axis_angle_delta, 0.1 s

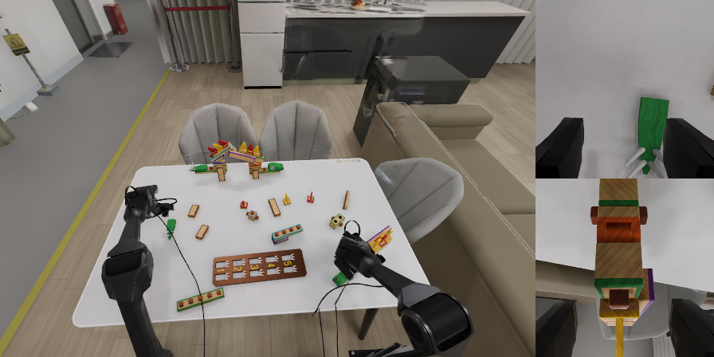R 312 -344 133, 36 -60 -72, 86 50 0, 60. L 518 439 101, 38 12 -92, 17 -98 -6, 52. Camera -68 23 907, 69 -3 -72, -5 -100 0

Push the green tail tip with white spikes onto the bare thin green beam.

right position: 0.0 0.0 0.0; rotation: -0.83 -0.10 -0.55 0.1; gripper: 6.1
left position: -0.7 -2.2 -1.5; rotation: -0.40 0.79 -0.46 7.9; gripper: 5.1
